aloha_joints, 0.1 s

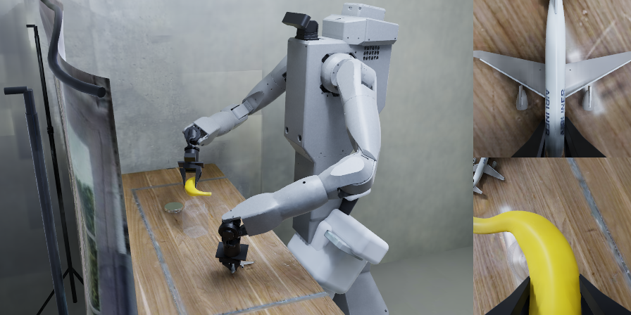R joints -37 -33 54 94 -18 -47 37, 596 19 191, 23 59 -77, 94 -33 3, 39. L joints 30 50 -48 -69 -17 -25 75, 541 379 20, -17 -30 -94, -86 51 -1, 15. Camera 1013 1698 936, -32 -88 -34, -94 34 0
[0.526, 0.865, -0.838, -1.197, -0.298, -0.432, 1.315, 0.17, -0.651, -0.569, 0.949, 1.644, -0.314, -0.819, 0.653, 0.43]

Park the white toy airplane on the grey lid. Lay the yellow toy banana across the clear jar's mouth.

[0.526, 0.865, -0.838, -1.197, -0.298, -0.432, 1.315, 0.04, -0.579, -0.464, 0.876, 1.640, -0.339, -0.936, 0.493, 0.27]
